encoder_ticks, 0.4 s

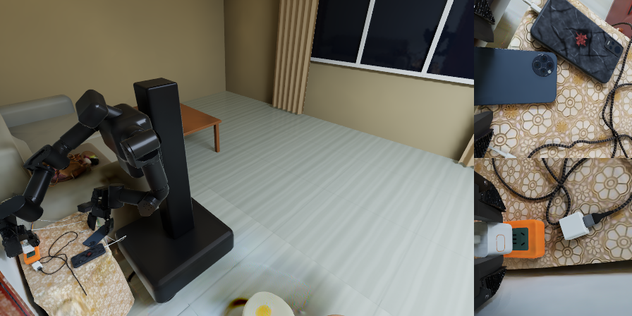R joints -67 -3 96 -46 12 57 73, 515 -148 66, -4 -31 -95, 99 -11 -1, 42. L joints 2 2 -62 -91 59 1 85, 226 -66 3, 38 17 -91, 42 -91 0, 82. Camera 359 1141 1065, -60 -61 -52, -72 70 0
1281,2019,3140,1527,2184,2695,2882,42,2071,2068,1338,1007,2721,2056,3018,82

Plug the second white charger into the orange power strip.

1290,2032,3136,1561,2178,2680,2874,0,2071,2068,1338,1007,2721,2056,3018,82
